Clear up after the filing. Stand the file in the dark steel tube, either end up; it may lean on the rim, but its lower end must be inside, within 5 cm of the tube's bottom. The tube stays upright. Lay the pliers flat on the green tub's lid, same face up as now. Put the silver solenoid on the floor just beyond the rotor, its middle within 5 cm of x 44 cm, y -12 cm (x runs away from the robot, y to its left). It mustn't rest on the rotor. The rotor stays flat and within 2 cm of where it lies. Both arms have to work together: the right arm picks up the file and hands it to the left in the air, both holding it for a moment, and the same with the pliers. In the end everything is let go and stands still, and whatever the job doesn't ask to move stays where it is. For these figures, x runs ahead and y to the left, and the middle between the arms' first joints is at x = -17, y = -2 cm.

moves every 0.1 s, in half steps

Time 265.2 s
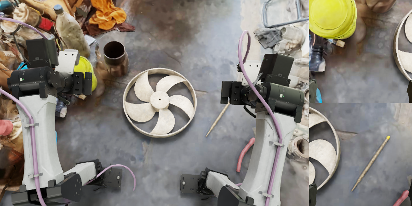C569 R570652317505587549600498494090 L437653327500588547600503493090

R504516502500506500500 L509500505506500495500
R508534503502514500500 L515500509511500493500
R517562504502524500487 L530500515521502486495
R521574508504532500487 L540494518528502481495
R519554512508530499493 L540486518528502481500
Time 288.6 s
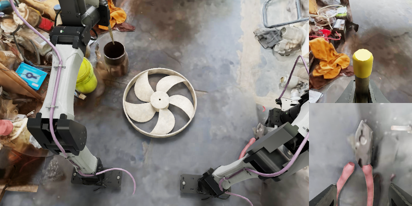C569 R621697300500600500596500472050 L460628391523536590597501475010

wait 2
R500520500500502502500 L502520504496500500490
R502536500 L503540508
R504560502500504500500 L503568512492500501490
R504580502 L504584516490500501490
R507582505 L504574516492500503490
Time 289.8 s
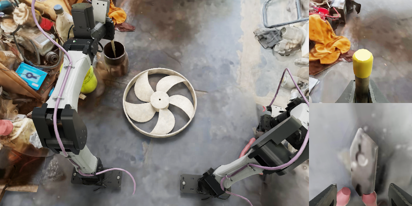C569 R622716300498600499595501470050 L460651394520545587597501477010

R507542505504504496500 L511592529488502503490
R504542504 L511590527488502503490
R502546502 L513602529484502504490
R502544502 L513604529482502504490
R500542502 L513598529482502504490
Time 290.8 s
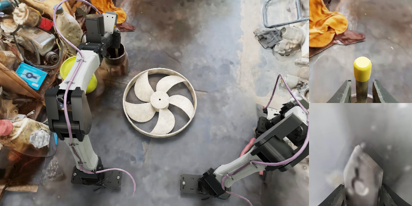C569 R623725301499600500595501469032 L461674399519556581597501476034

R498512498500502500468 L507518511496502500528
R498512498500502500469 L507522509
R498512498500502500469 L509528507492502501500
R498512498500502500469 L507530505492500501500
R498512498 L507530505492500501500
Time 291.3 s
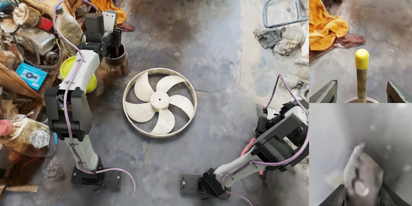C569 R623725301499600500595501469032 L461673400519554582597502476049

R498512498 L509530505492502501500
R487492493 L505520487490502499500
R477472488 L501510472490502499500
R463448488 L495498450490502501500
R449422489 L491482429490502501500
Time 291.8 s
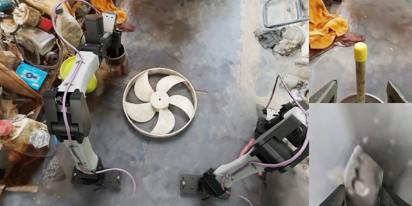C569 R621724299500600500595500468032 L461672397519554582597502476049

R443400492 L488470421490502501500
R434388505 L497476416488504501500
R426392508500502502490 L501492411484506502500
R420398508 L507512407478506502500
R440418504 L507526427476506502500
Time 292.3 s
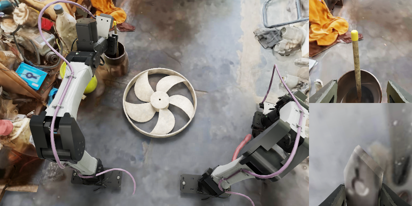C569 R611710302500600500595500468032 L460661382519553583597504475049

R437426514500508500490 L519532426474508503500
R432434525502512500490 L528540421472510505500
R417434537504512500490 L539546408470514505500
R432438527504512500490 L532540424474512505500
R436440527504514498490 L528538425475510507500
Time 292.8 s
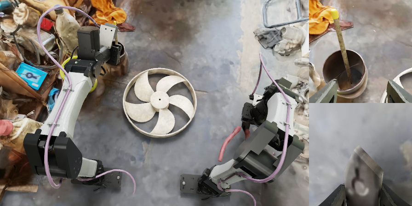C569 R600705308500600500594500466032 L464660371522558578595504470049

R435440529506516497490 L530540421473510507500
R423440538506518497490 L537546408469510509500
R435442529506514497490 L528542423473508507500
R437442529506516497490 L526542423473508509500
R434442527506518497490 L526546421471508509500
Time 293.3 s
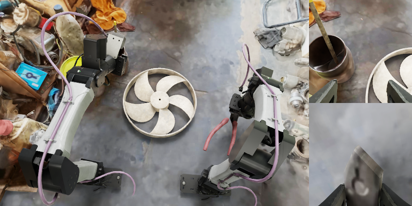C569 R587702316501600501591499459032 L471661358526564572593505463049

R425440534506518497490 L533550410469510509500
R436446527506514499490 L526544425473506509500
R436448525506516499490 L526544425473506509500
R432452523504518500490 L528546423471504511500
R420452528504518500490 L535550412467506511500
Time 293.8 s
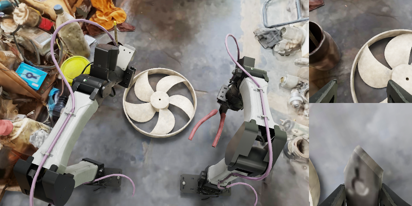C569 R575697324504600503588498453032 L480663345529570565589506455049

R432458525504512502490 L525544427471504509500
R434464521502514502490 L523544429471502511500
R432466519500516502490 L527548427471502511500
R420462524502518500490 L538550418469506513500
R430464521502514502490 L527544429471504513500
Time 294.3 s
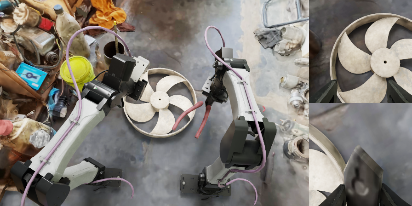C569 R560694331505600505585498448032 L490666333532576557585504447049

R431464517502514502490 L523544433471502513500
R431464515502516502490 L528542435473500515500
R422464520502516500490 L539540428471504515500
R431466515504512502490 L528536443475502515500
R431466513504512502490 L527534451475500515500
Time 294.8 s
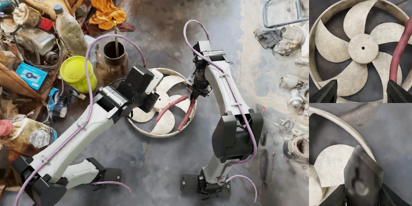C569 R546692336506600506582499443032 L499669322532582548581502441049

R437466510502514502490 L526536455478498516500
R437464514502514500490 L532534455478500516500
R447466509504510502490 L520532462479500514500
R456468502502510502490 L511528471481498514500
R468468497500508502490 L507528473483496514500
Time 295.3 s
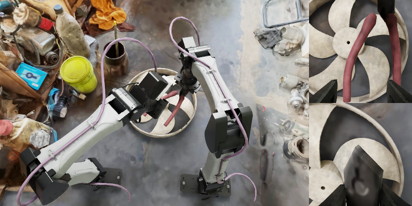C569 R536691340507600506579499438032 L506671317532585542579501438049

R468468503502508500490 L509526473483498514500
R468470501 L508528475483498514500
R470470497 L502526478486498516500
R479470496 L498524482485498514500
R482470498 L498524482485498514500
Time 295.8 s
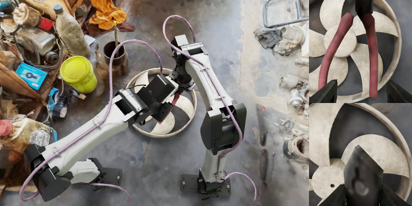C569 R532691341507600506577498436032 L509672314531587539578500437049

R482470498504502502490 L498524482485498514500
R476470500 L502524480485498514500
R478470498 L500524480487498513500
R482470498 L494524483487498513500
R489472495 L491522487489498513500
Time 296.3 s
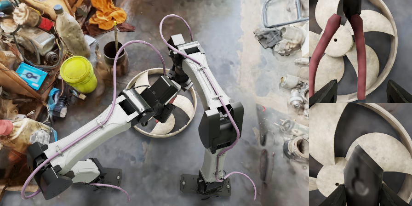C569 R529690342508599506576498435032 L511672313532587537577499437049

R491472495 L489522489489496515500
R491472495 L489522489489496515500
R491472495 L489522489489496513500
R492472497 L487522489489498513500
R492472497 L487522489489498513500
R492472497 L487522489489498513500
R491472495 L487522489489498513500
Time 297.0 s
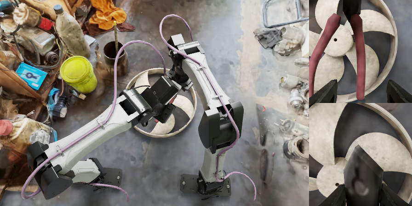C569 R529690342508600506576498435032 L511673312531587537578499437049

R491470495 L487522489489498513500
R493474495 L487522489489498513500
R495478494 L489518491489498513500
R495478494 L491512493493498509500
R496478496 L493506495496498504500
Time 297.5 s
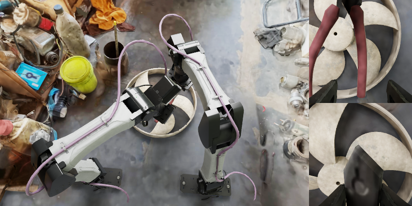C569 R529690342508600506576498435032 L510675312527590534578500437049

R496478496 L493504495
R496478496 L496502496
R494478497 L496502496
R496478496 L496502496
R496478496 L496502496
R496478496 L496502496
R494478497 L496502496
R496478496 L496502496
R496480496 L496502496
R496482496 L496502496
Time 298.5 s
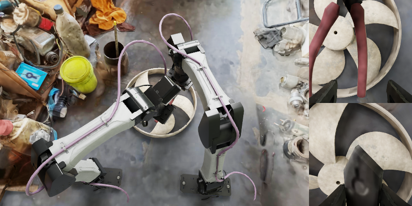C569 R529689342508600506576498435032 L510675312526590534578500438049

R496482496 L496502496
R496482496 L496502496
R496482496 L498502496
R496484498 L498502496
R496486498
R498486498
R498486498
R498486498
R498488500
R498488500
R498488500
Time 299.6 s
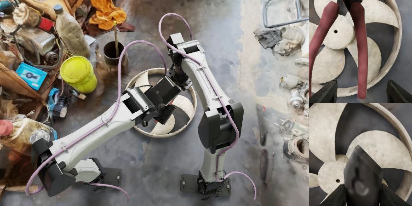C569 R529688341508600506576498435032 L510675311526591534578501438049

R498488500
R498488500
R498488500
R498488500
R498490500
R500492500
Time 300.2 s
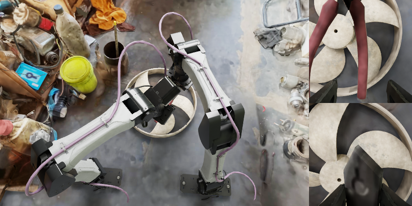C569 R529687341508599507576499435032 L510675311526591534578501438049

hold
hold
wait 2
L502522502
L504544504
L507566507500502500500
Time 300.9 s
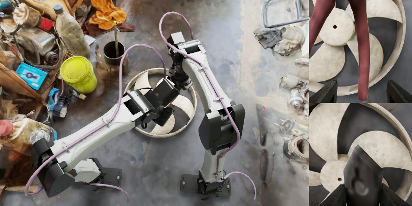C569 R528687341507599508576499435032 L508680310524592532578501438049

L516572514
L520558518503504494500
L524546520505504491500
L524536520505504491500
L522534516503504494500
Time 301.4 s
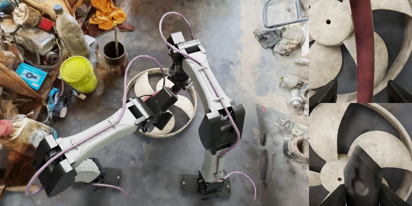C569 R528687341507599508576499435032 L509691310524591532578502437049

L517524512501502494460
L517514510500502496460
L515510509500502496470
L513508509500502498480
L513508509500502498480
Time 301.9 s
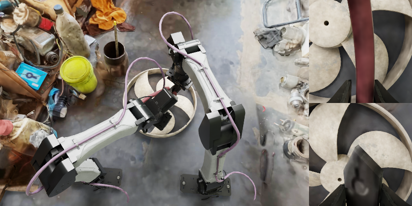C569 R529687341507599508576499435032 L509693311525591533578501437020

L513508509500502498480
L513508511
L511508511
L511508509
R496502496 L511506505
R496502496498500500530 L509506505
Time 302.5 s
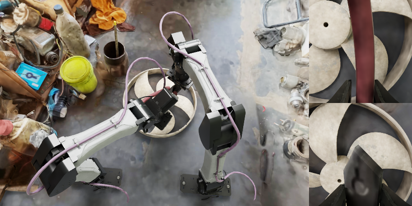C569 R529687342508599508576499435033 L510693311526591533578501437020

R496502496498500500530 L509506505
R496502498498502500526 L509506507
L511496509
R500504504 L513488513505502493490
R502508504 L514486515505502493490
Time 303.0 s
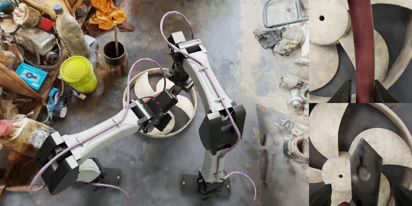C569 R528686341505600507576501435060 L509695310524592530577501437021

R502508504 L514486515505502493490
R512498515505500491500 L514486515505502493490
R521486526511500487500 L514486517507500493490
R540472542520502480500 L512486517507500493490
R560462554525504471500 L512486517507500493490
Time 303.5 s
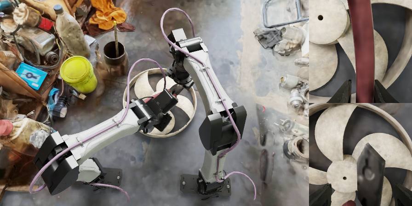C569 R529682343507599512576503435060 L509695309524593529577500436021

R559470548523504471500 L512486517507500493490
R579480542521508472506 L502480520507498493490
R594496535519514474506 L490474521507496493490
R610502535520518476500 L478468522506496495490
R585508527514514480500 L482468518506498495490
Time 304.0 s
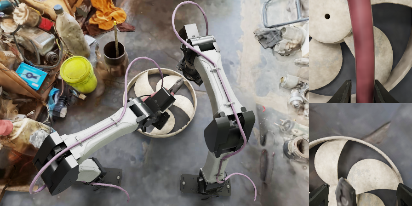C569 R542677348518596522571503429066 L507695311523593530579500439021

R581512528512514481505 L467460515506496495490
R583518526512514483505 L453452517505494493490
R597522522512518483500 L438444518505492493490
R583518522511516485500 L453454515506496495490
R585514525512516483505 L449460511504496498490
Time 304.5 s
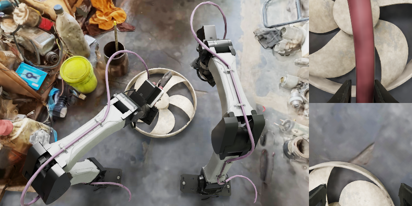C569 R557679350525594525563504422071 L496690314521593532583500444021

R587514525512516483505 L443462512502496498490
R599518522512518483500 L431454517502494498490
R582516518510516483500 L445456516506496497490
R586514519512516483500 L449456515506498497490
R587516521512518483500 L448452519506498495490
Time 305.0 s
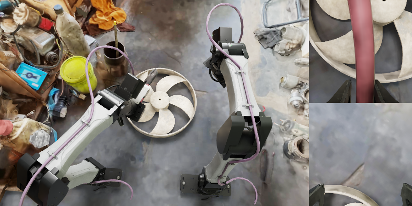C569 R570680351531591527555506416075 L483687316517594529586500450021

R599518520512520483500 L434446527508494495490
R584516518510516483500 L453448527510496495490
R588518517510518483506 L454448527510498495490
R588520519510518483506 L451452529510500495490
R601520520510520483500 L435452535508496495490
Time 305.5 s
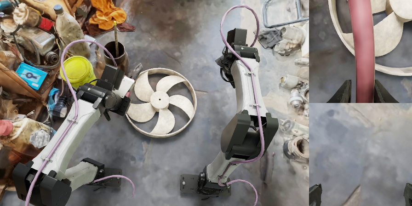C569 R584681352537588529545510411080 L470684320514595529590500457021

R584522516509516485500 L451456529510498495490
R588530515506518483500 L455458531510500497490
R590538517504518483500 L453464533508502495490
R601540520506520483500 L438464541508498495490
R584544518503518486500 L452468537508498497490
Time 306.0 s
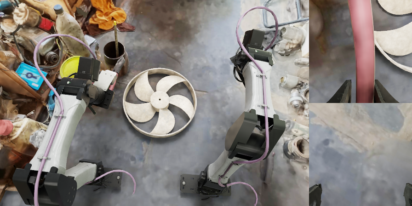C569 R599680353544584531536516408080 L455681324511595530594500465021

R590550515501520486506 L456472537508500497490
R592552517503520486506 L454474539506502497490
R605552519505522485500 L438474547506498497490
R586546517503518486500 L450474541508498497490
R590544517505520485500 L458476539510500497490
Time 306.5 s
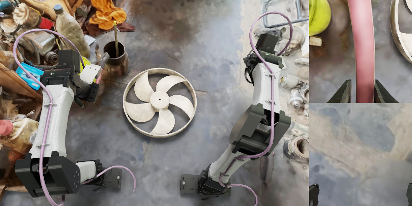C569 R613685353549582529525518405086 L443680329508595529596501471021

R595538520507520485500 L460476538510502497490
R607540523508522483500 L451476547510500495490
R589536521507520485500 L460476542510500497490
R594536516507522485500 L466478540510500497490
R594536518509522485500 L470476537510502497490
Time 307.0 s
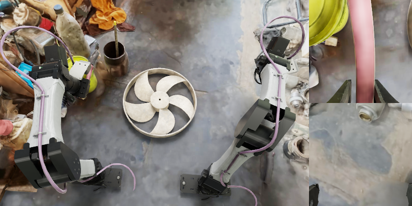C569 R626688355555579527517521404086 L433681333507596528597501475021

R609538523510526483500 L462476542510500497490
R588538517507522485500 L469476535510500497490
R594542511507524485500 L473478531510500497490
R596540510509524487500 L477478531510500497490
R598538514509524485500 L475476533510500497490
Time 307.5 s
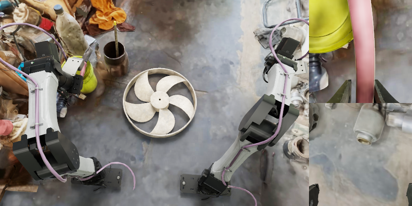C569 R638691357560576526509525404086 L427681337506596528597501477021

R600542512509526487500 L477478532510500497490
R591544509507524487500 L483478528510502497490
R579544508505522487500 L491478525510502497490
R561540506503518490500 L494478523510502497490
R555538504503516490500 L498478520510502497490
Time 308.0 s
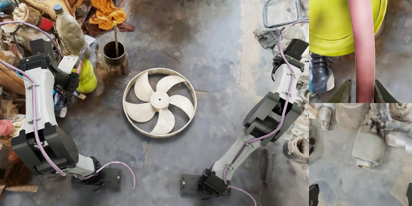C569 R651693358564573524500531405086 L423681339505596528598501479021

R551536503501516490500 L500478520510504497490
R553538503501516490500 L500478518510504497490
R550540501501514490500 L500478518510504497490
R546542499499514492500 L500478518510502497490
R544542499499514492500 L500478518510502495490
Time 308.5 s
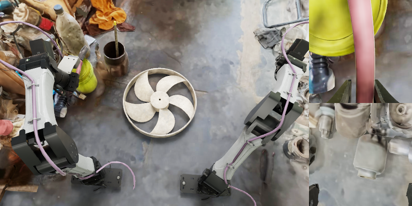C569 R655694359566571523497533406086 L423681339505596528598501479021

R544540501499514492500 L500478518510502495490
R542542498497514492500 L500478520510502495490
R536544494497512492500 L502478520510502497490
R531544493495510494500 L504476520510504497490
R527544493495510494500 L504476520510504497490
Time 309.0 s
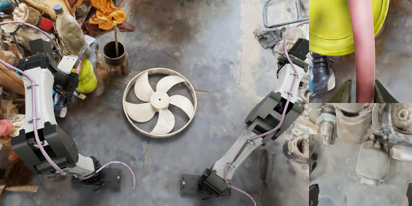C569 R658694360568570523496535406086 L423681339505596528598501479021

R526544495495510494500 L504476520510504497490
R524544496495510494500 L504478520510504497490
R524544496495510494500 L504478518510504497490
R524544496495510494500 L504480518510502497490
R524544496495508494500 L504480520510504497490
R524544496495508494500 L504480518510504497490
R522540496496508496500 L504480518510502497490
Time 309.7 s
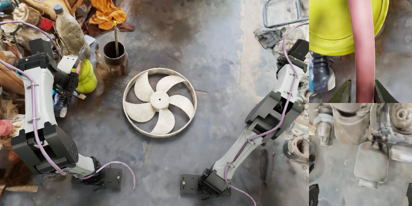C569 R659695359568570522495534406086 L423681339504596528598501479021

R520530496498506496500 L504480518510502497490
R518526496498506496500 L504480520510504497490
R518526498497506494500 L504480518510502495490
R518526498498506496500 L504480518510502497490
R518524498498506496500 L504480518510504497490
R516526498498506496500 L504480518510504495490
R516526496498506496500 L504480518510502497490
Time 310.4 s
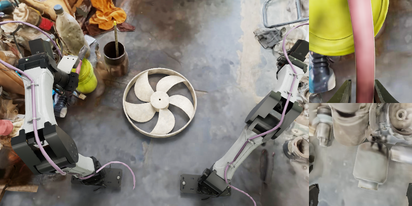C569 R660696359569570521494534406086 L423681339504596528598501479021

R516526496498506496500 L504478520510502497490
R516526496498506496500 L504480518510502495490
R516526496498506496500 L504480518510502495490
R516526496498506496500 L504480518510502497490
R517556504498506500500 L500496520510502497490
R513584511498508504500 L498512520510502495490
R514602517499506508500 L496526521510502495490
R514602521499506508500 L494536519510502495490
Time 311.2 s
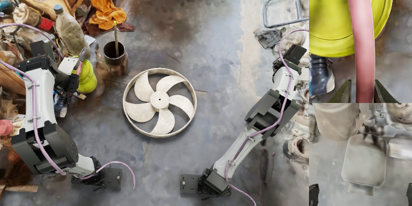C569 R661706360567572518491532406086 L422683339505596527598501480021

R512568521502504504500 L496524522510504497490
R520548522506504501500 L499518526512504497490
R526538519506502501500 L499514528514504497490
R534534521506502499500 L500518524512504497490
R533540513 L500520518510502497490
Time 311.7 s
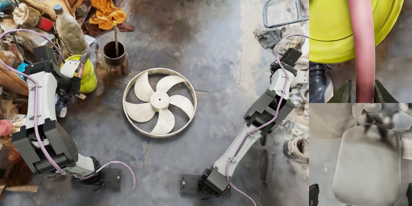C569 R665717364567572517488533406086 L422689340505595529598501479021

R525542506 L499512512506502497490
R519540504 L501508508
R506528503498496504460 L503506506502502496525
R498526500497496506460 L503506506502502496525
R494522501497496506460 L503506506502502496521
